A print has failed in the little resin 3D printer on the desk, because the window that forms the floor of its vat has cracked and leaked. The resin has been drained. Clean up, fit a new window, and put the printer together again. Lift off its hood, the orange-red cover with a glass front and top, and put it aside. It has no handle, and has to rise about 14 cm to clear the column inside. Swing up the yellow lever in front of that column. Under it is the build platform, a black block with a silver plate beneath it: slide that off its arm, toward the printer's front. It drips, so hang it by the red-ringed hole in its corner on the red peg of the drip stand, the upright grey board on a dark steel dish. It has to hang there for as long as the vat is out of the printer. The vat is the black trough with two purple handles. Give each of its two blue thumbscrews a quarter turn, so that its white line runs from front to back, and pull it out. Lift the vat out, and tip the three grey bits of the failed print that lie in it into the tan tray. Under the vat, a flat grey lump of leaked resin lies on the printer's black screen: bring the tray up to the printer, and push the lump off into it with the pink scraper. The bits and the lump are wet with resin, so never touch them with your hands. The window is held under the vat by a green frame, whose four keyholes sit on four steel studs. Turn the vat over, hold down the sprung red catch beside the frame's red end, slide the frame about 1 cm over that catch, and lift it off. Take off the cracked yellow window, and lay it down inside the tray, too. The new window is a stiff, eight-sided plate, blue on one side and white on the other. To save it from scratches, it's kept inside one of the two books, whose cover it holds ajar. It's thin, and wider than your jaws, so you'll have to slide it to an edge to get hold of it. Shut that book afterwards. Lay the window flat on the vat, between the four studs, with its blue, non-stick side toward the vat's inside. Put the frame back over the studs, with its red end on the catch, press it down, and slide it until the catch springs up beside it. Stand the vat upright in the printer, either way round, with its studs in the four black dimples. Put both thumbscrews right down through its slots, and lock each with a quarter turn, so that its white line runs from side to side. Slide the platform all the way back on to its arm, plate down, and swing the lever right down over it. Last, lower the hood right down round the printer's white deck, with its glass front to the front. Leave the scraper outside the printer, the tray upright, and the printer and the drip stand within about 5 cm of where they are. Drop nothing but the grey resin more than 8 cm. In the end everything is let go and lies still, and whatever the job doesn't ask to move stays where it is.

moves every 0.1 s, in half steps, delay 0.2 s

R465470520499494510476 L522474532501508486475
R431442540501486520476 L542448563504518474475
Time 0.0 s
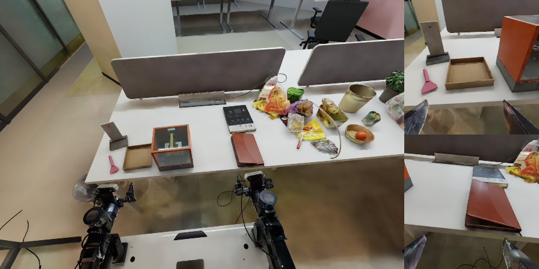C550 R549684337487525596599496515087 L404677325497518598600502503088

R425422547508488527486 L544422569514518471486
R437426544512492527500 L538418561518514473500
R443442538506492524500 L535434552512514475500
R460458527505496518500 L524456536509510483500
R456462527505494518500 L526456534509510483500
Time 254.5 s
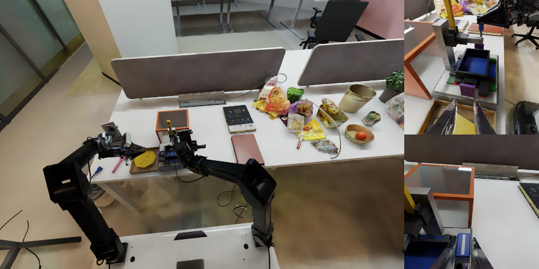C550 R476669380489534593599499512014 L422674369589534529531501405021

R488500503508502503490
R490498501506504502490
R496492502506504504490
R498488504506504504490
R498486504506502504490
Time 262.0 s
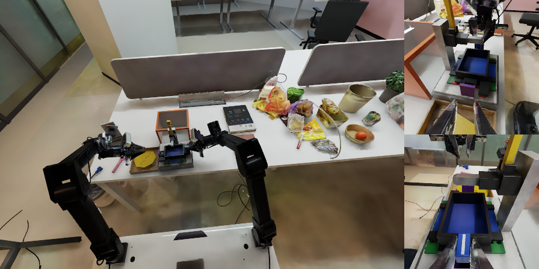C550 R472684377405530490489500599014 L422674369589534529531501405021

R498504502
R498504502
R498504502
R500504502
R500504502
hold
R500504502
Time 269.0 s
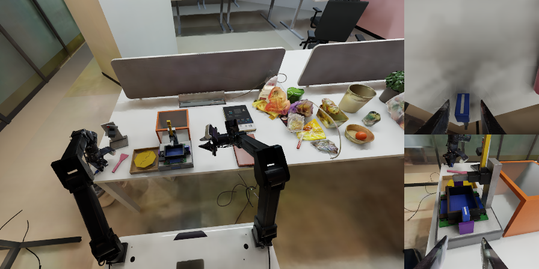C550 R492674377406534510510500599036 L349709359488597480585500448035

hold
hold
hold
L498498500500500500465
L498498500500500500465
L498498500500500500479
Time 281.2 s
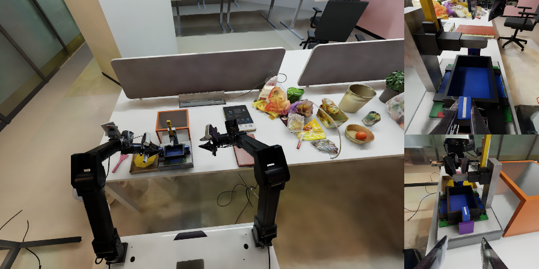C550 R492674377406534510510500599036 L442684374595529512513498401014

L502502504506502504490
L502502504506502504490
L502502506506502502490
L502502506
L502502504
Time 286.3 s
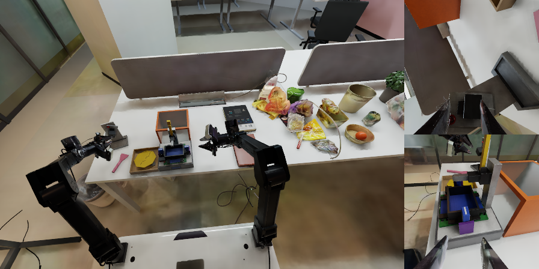C550 R492674377406534510510500599036 L366680393542540581457588479035

L473494512509498509500
L477494511508498507500
L477496511508498507500
L477496511508498507500
L477496511508498507500
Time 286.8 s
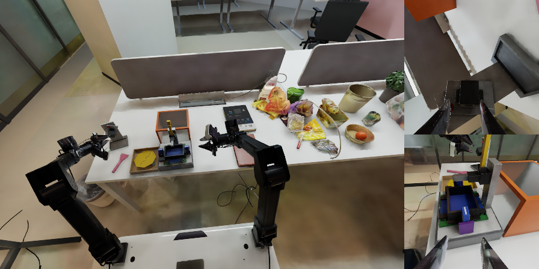C550 R492674377406534510510500599036 L361680395540537584453587484035

L479494509506498504500
L486496505504498504500
L492496503
L494498504
L494498504
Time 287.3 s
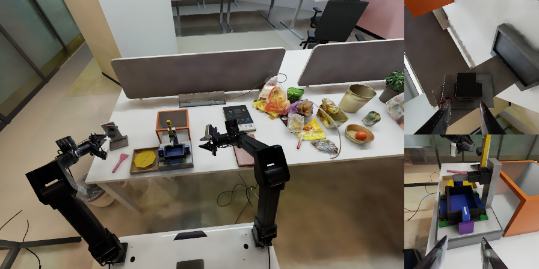C550 R492674377406534510510500599036 L358680396540536584451586486035

L494498504
L494498504
L494500502
L494500502
L496500502
hold
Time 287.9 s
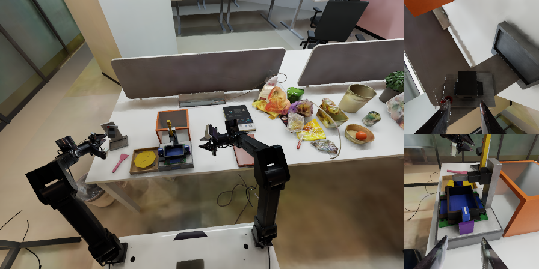C550 R492674377406534510510500599036 L358679396539536585450586487035

hold
hold
hold
L507506516500498498516
L512510529500498498517
L510508525500498500509
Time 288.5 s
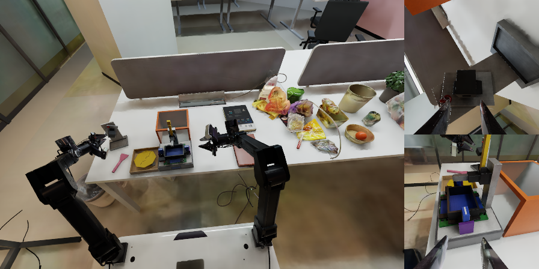C550 R492674377406534510510500599036 L357679397538536585451586486042

L511504523
L507504522
L509508521
L509504513
L505502512
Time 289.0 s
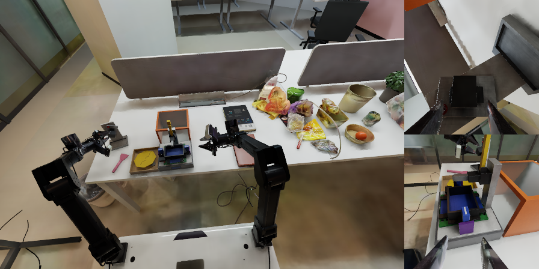C550 R492674377406534510510500599036 L360682403537536586451586485051

L505502514
L507506514
L507506514
L509502515
L505500508
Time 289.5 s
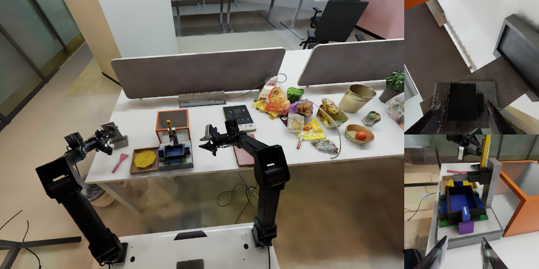C550 R492674377406534510510500599036 L361683406537536586451586485051

L502500504
hold
hold
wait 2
L500498500500500500460
L500500500500500498460
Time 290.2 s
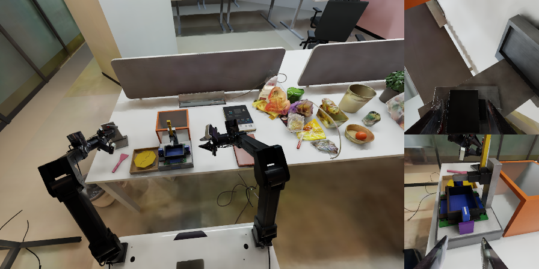C550 R492674377406534510510500599036 L362683407537536585451586485051

L500500500500500498462
L500500500500500500473
L500500500500500500473
L500500500500500500473
L500496494
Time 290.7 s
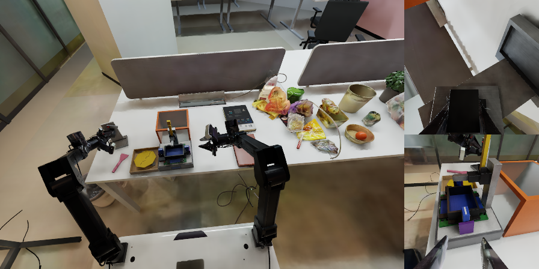C550 R492674377406534510510500599036 L362683407537536586451586485028

L503492490
L508490474
L515486461
L519484451
L522482447500500498490
L537474448496496494490
L549468451495492488490
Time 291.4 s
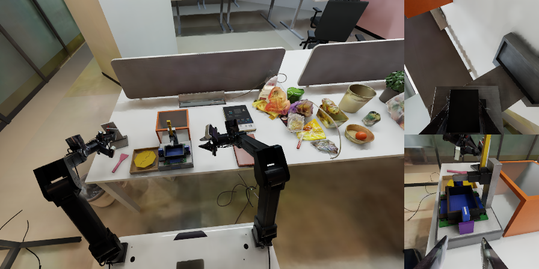C550 R492674377406534510510500599036 L365683398537538585453586482028

L555472454491488483490
L557478452489488481490
L555478452487486481490
L553478451487486481490
L553480449485484481490
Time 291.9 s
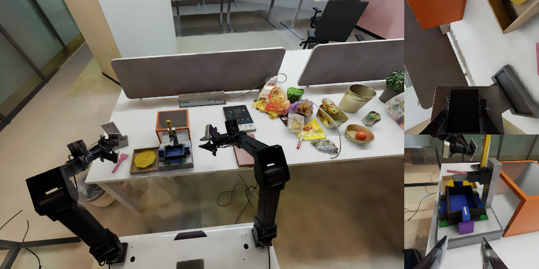C550 R492674377406534510510500599036 L377678385534541584466589470028

L556484448483484479490
L555486450483486479490
L555486450483486477490
L556488448483484477490
L554488447483484479490
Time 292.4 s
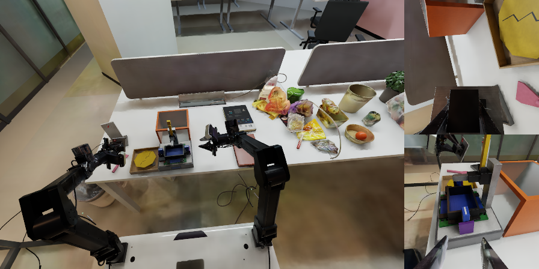C550 R492674377406534510510500599036 L390674373531547582484588455028

L556488448483484477490
L557488450484482475490
L549492457485484477490
L548494465486478475490
L554494468486472471490
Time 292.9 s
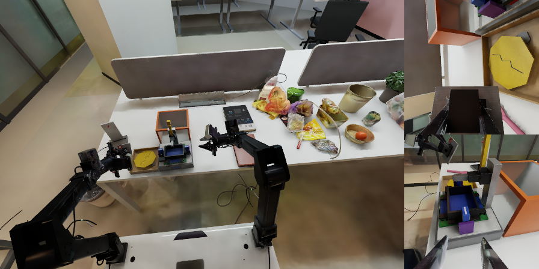C550 R492674377406534510510500599036 L404671361530552580505583444028

L558492476488470469490
L549494485488468467490
L542496495490464467490
L542496499492464467490
L540496505496462468490
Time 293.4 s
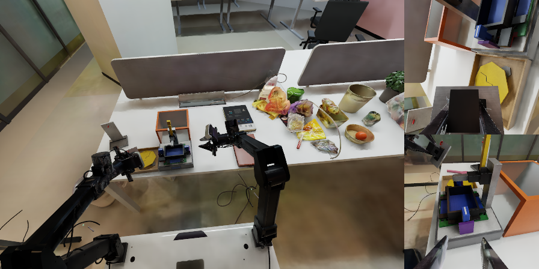C550 R492674377406534510510500599036 L417670355524555580536571440028

L536492508498462470490
L535492512498462470490
L537492512498462468490
L537488512498462468490
L537484514500462468490
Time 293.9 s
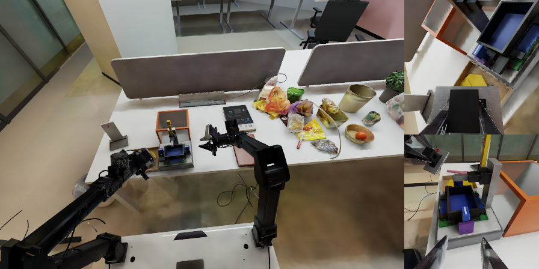C550 R492674377406534510510500599036 L427672356514557581565556449028

L535488512498460470490
L535492510496460470490
L536494508496460470490
L536494508496462470490
L536494508496462470490
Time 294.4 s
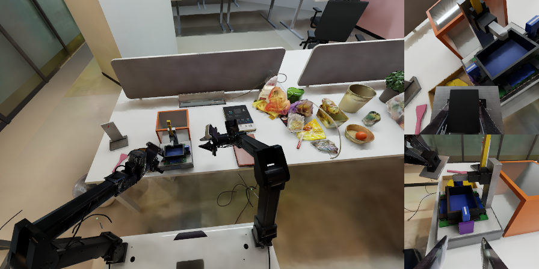C550 R492674377406534510510500599036 L438671358505558581588536469028

L536494506498460470490
L534494506498460470490
L534494506496460470490
L535498512496464474490
L533502514497470478490
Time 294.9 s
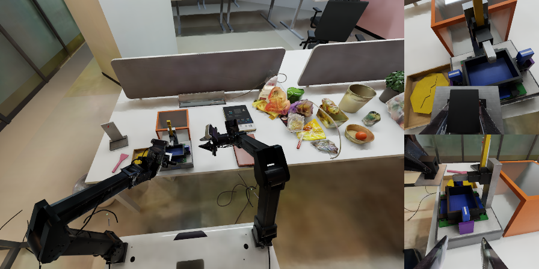C550 R492674377406534510510500599036 L448671359497562578599512494028

L525504512499474484490
L515502513501482492490
L509502515502490498490
L505502514504494502490
L505498514504496502490
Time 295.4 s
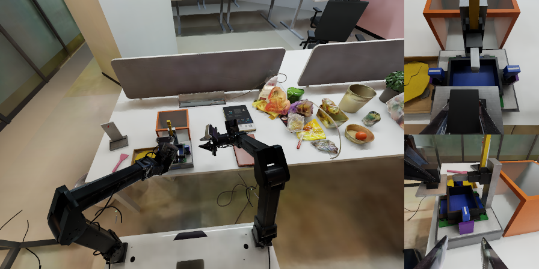C550 R492674377406534510510500599036 L456673362493566575600500509028

L507496514506498502490
L507494514506498502490
L507496514506498502490
L505494512506496502490
L501492510506496502490
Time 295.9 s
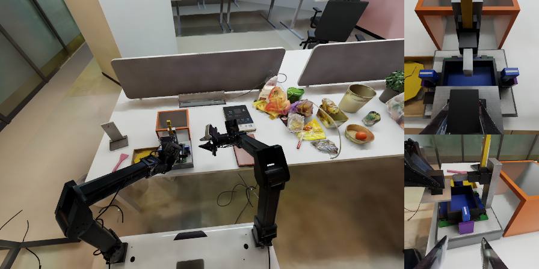C550 R492674377406534510510500599036 L458675364493566575600500509028

L498490506
L496490506
L496488506
L496490504
L496490504
L498492504
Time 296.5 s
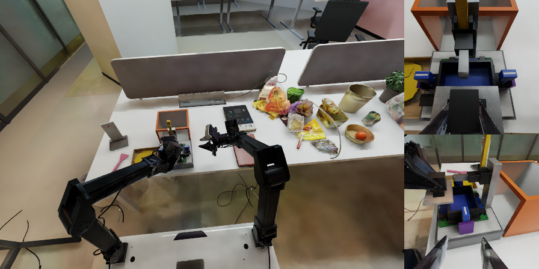C550 R492674377406534510510500599036 L458675365492565576600500510028

L498494502
L500496502
hold
hold
hold
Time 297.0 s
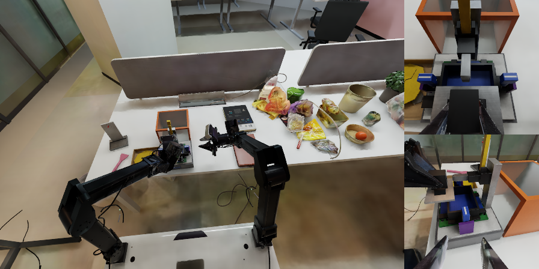C550 R492674377406534510510500599036 L458674366491564577599501511028

hold
L498502506
L495502512
L497504512
L497504512
L499504514
L501502512
L501502512
L501502514
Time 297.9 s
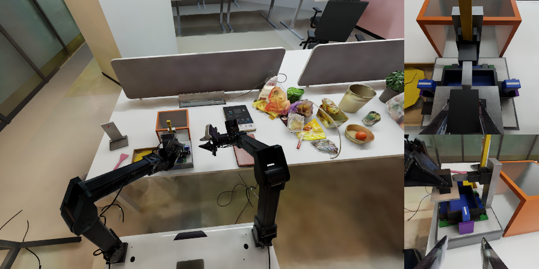C550 R492674377406534510510500599036 L457674369490563577599501512028

L501502512
L499502512
L499502514
L499500514
L499500514
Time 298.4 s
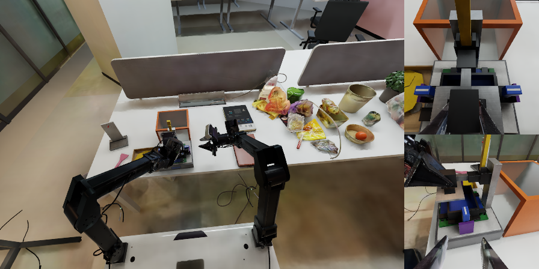C550 R492674377406534510510500599036 L457675372491563577599501511028

L499502516
L499502514
L499500512
L499500514
L499502512
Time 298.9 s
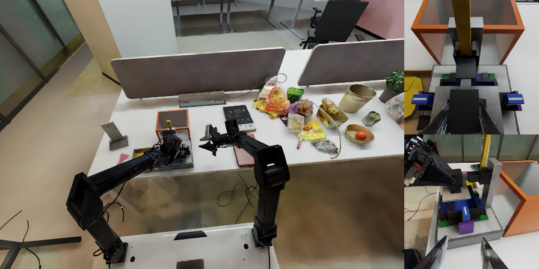C550 R492674377406534510510500599036 L457675375491563577599501511028

L499500514
L499500516
L499500514
L500500506
hold
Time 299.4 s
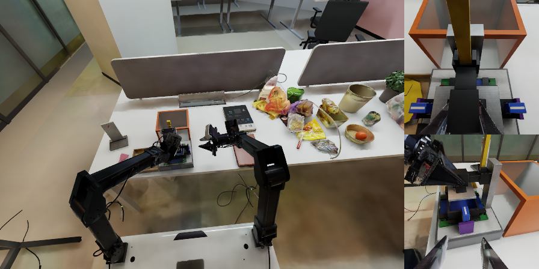C550 R492674377406534510510500599036 L457675377491564576599501511028

L500500504
L500500504
L500500504
hold
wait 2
L500500500
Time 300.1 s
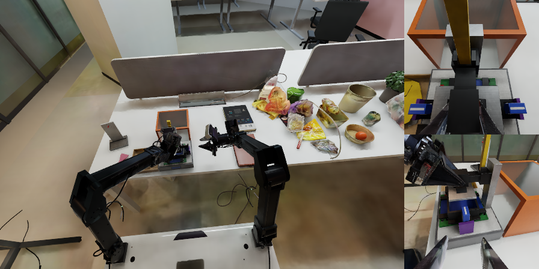C550 R492674377406534510510500599036 L457675377491564576599501510028

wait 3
L500500500500500500523
L500500500500500500523
L500500500500500500519
L501506492
L501506492
L501506492
L500506494
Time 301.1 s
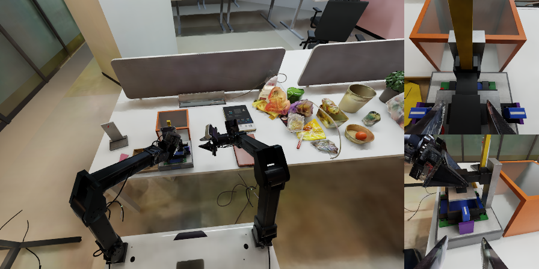C550 R492674377406534510510500599036 L456674378491563577599500511049

R478478505502506504500 L501490482
R455458509503512508500 L504478468
R441440514505516510500 L505468460
R459452513503514508500 L502476472
R463456516501516508500 L496484472500500500500
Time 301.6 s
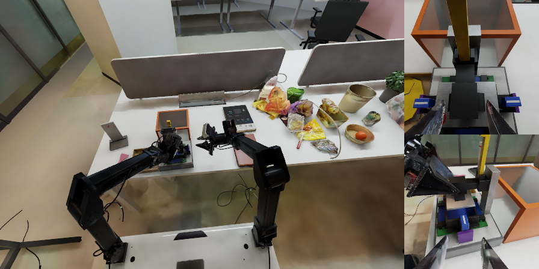C550 R485669378406530515515499599036 L458671373492564577600501509049

R455452517501518510500 L492482467500504500500
R445438518505520512500 L494476464502506498500
R461450515505516510500 L498484476
R463448518505518510500 L493498482502512500500
R455444519503518510500 L483506481502520498500
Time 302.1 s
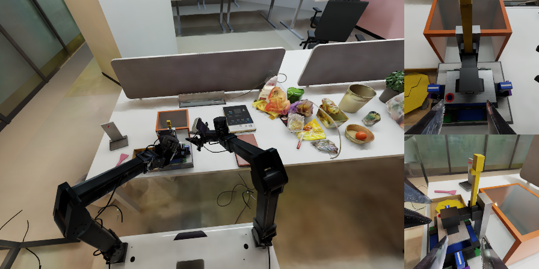C550 R475660380406524525526499597036 L457665367494563578600500507049

R445432518505520512500 L483502483506526496500
R463450514505516510500 L490496493506518496500
R461462519503516510500 L492498493506522496500
R450458525501516510500 L487502489506526494500
R446456523503516510500 L485502489508526495500
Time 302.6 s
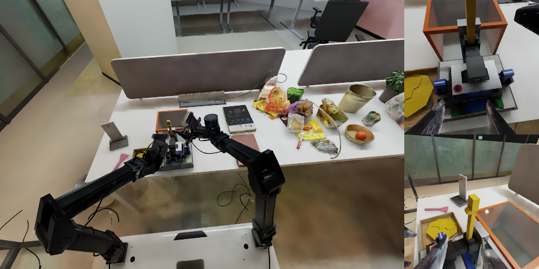C550 R465650383408517536537500593036 L453667362507561579600499492049

R446472525504510506500 L484500493510532495500
R448492533502508504500 L478502497511540493500
R458502523 L474502502513544493500
R471502512 L478502505514546493500
R486492493500502500500 L480502507514546493500
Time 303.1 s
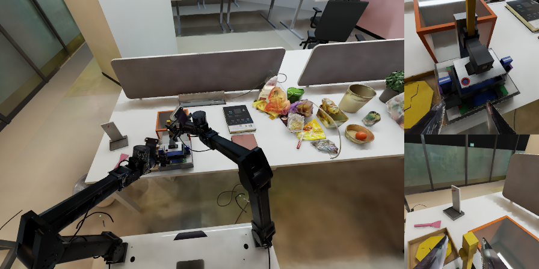C550 R452646389410513542543500590036 L445669360528557577595495469049

R497490480500502498500 L477500509514546493500
R503494452497502492500 L477500511512546495500
R505496428495500488500 L479504511510544495500
R502496442497500492500 L489498507508534495500
R502506444499500492500 L489498507510532495500
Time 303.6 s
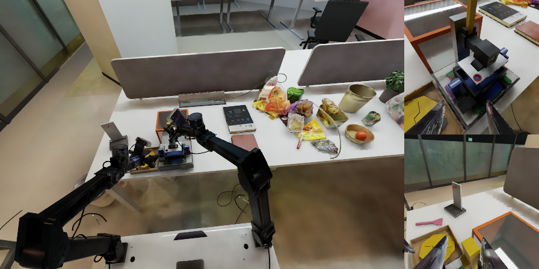C550 R452647382412520543544501590036 L436671363554549568580494441049

R504520438497500488500 L483500509510538495500
R501516450497500490500 L484502507508530495500
R501524456497500490500 L486502503508532495500
R503536456497500488500 L484502505508536495500
R501534460497500488500 L484502503506530494500
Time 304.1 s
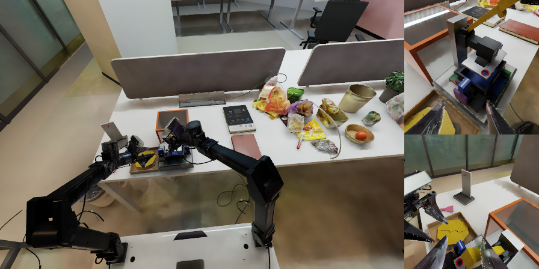C550 R453651370414528542544501590036 L432672365569543558565496424049

R500532472497500490500 L488502499505528492500
R501530480499500492500 L490500499507528492500
R501530484499500492500 L488500499505524492500
R501524488498502494500 L494500496504520494500
R501514492 L498498496502516494500
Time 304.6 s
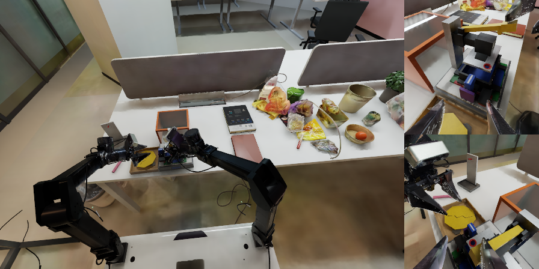C550 R453661363416537540543501590036 L426673368580540545550499413049

R500512496500502498500 L496498498503516492500
R500506500 L492498497503518492500
R500506502502502498500 L490498497503518492500
R500508502 L492498495505518490500
R498512502500502496500 L494496498505518490500
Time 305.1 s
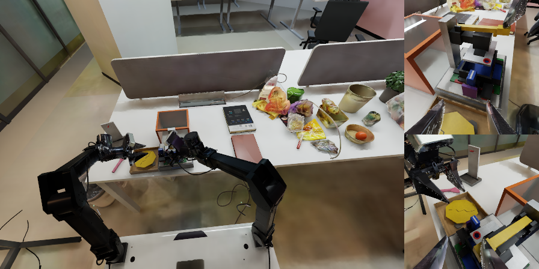C550 R453664362417539539543501590036 L423674369584539537540501408049

R498514502 L496496496503516490500
R500510502 L500492494501510492500
R500504502 L502492494499504492500
L504490496501502492500
L504492498501500492500
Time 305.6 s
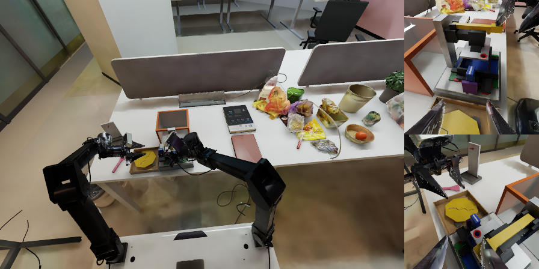C550 R453665362417540539543501590036 L422675369588537530532502405049

L504492498499500492500
L504492498499500492500
L502494498499500492500
L502496498
hold
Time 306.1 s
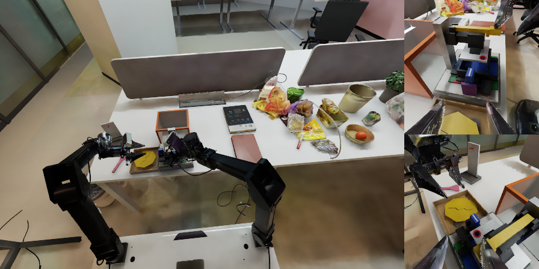C550 R453665362418540540544500590036 L422674369589535530532502405049

hold
hold
hold
R516478493500500500527 L505490522497490490513
R533456488500500500527 L509480547493478480513
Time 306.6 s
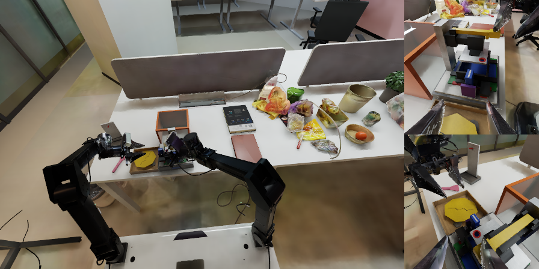C550 R453665362418540540544500590036 L422674369589534530532501405049

R538454497500502504515 L510468563494470476508
R536458508501502508500 L509460569496468474500
R536482530497506516500 L506464563496470474500
R541492549495510522500 L504470558495472478500
R538492555496512524500 L501476552495472484500
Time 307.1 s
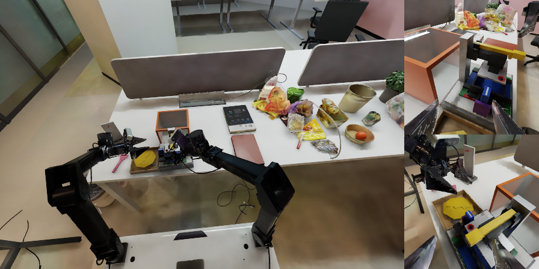C550 R461661363418540542547502588062 L425670380587520545548487413062

R536492557496512526500 L501484552495472484500
R536492557496512526500 L499488552495472482500
R536490557498512526500 L499488552495472482500
R534492560498514528500 L498486554497472482500
R532492562496514530500 L500490556497470482500
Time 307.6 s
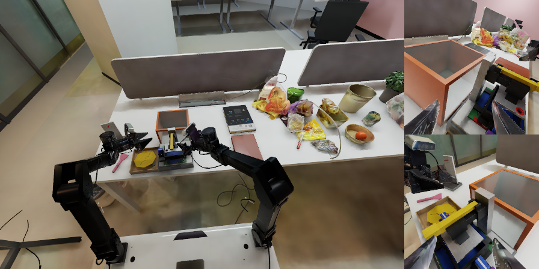C550 R472664378419529551557515581062 L426668390580511559560473424062

R526490556498512526500 L499490550497472484500
R518490559498512528500 L497488552497470482500
R512490567498514530500 L496488560497468478500
R509486553498512524500 L497490550499472482500
R502484556498514526500 L497492550499472482500
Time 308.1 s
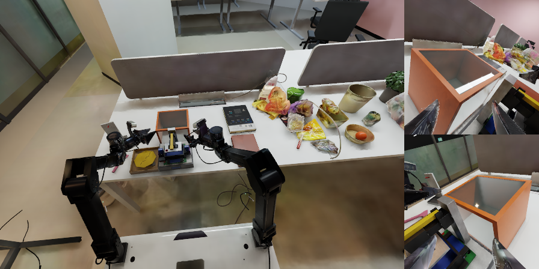C550 R478668392422517560562530572062 L428669400569505572567459438062

R496486568498516530500 L496492556499468478500
R499490552498514524500 L493494546501472482500
R497488550498514524500 L493494544501472484500
R490480553500514524500 L493490546501472484500
R489488551498514524500 L493492546499472482500
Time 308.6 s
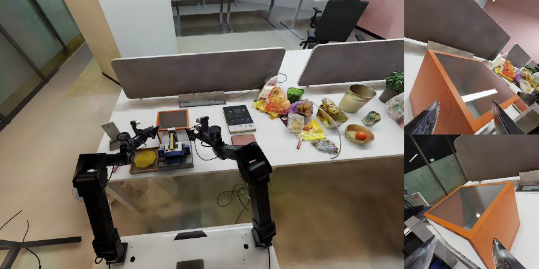C550 R477670405427508568564544563062 L430671409557500582570447452062

R492486530501508516500 L492490530503482488500
R494482524503506514500 L489486517504488494500
R494480526503506514500 L487482509506490498500
R494484526501508514500 L489482507506492500500
R495484522501506512500 L489484507506492500500
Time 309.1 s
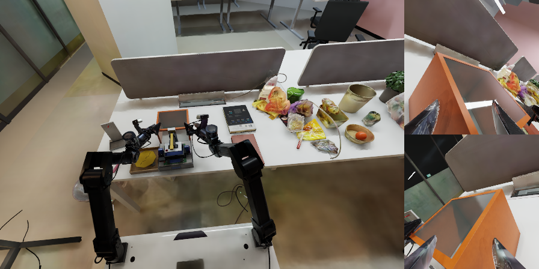C550 R476671414433502574564552556062 L431672414549499587570440460062

R495482518503504510500 L490484505506492500500
R497482516503504510500 L492486505506494500500
R497482516503504510500 L496488504
R495482516503504510500 L498492502
R495482512503504508500
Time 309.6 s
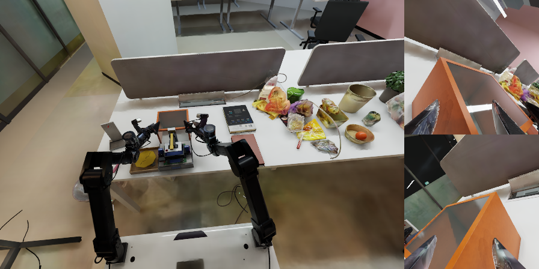C550 R475673418436500577563557552062 L429671415546497589571441461062

R498482506504502506500
R500480504
R500478502
R500480502
R500480502
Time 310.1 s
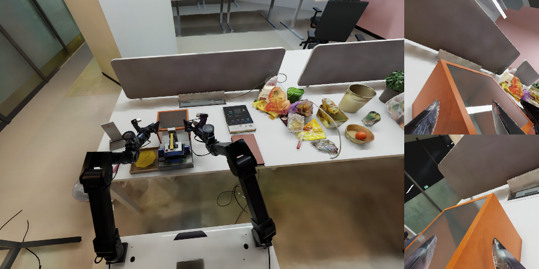C550 R474673419438499578563559551062 L429670415545497589571441461062

R500480502
R500484500
R500490500
R500492500
R500494500
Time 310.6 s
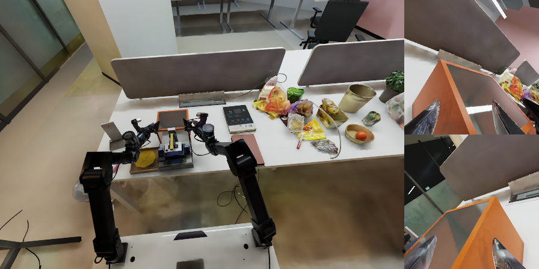C550 R474671420438497578562559552062 L429670415545497589571441461062

R500494500
R500496500
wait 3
R490502499 L512504501
R480506497 L522510503
R476512496 L524512504500502500500
R478520497 L520518503
R480518493496498498500 L520518499498506500500
